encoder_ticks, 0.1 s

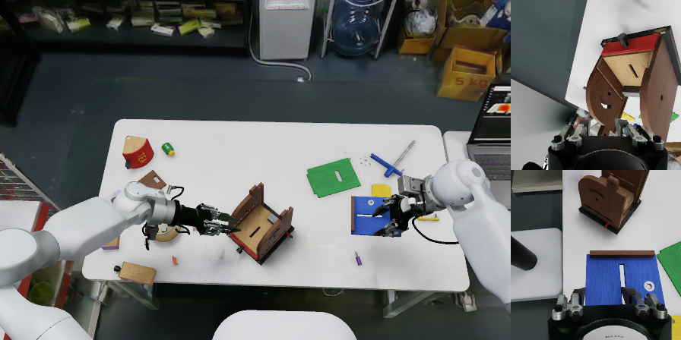R joints 7 22 -34 90 13 -23 -85, 458 -301 242, 1 39 -92, 100 -7 -2, 53. L joints -38 -40 108 -87 87 2 -46, 465 76 198, 3 -87 -49, 88 25 -39, 37. Camera 48 -13 1338, 46 3 -89, 3 -100 -2
2123,2295,1666,3075,2197,1790,1080,53,1614,1591,3275,1058,3035,2075,1520,37

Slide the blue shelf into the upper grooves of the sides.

2150,2332,1665,3081,2188,1763,1058,13,1633,1599,3263,1073,2971,2052,1492,37
